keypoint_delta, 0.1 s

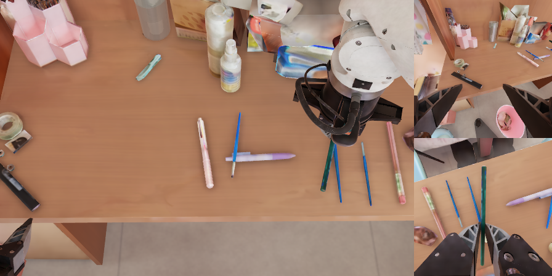R 176 661 361, 1 100 0, -96 1 29, 7. L -304 604 202, 21 59 78, 96 1 -27, 80. Camera 703, -3 88 47, 100 4 0

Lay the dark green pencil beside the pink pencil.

R533504496494501504502501497
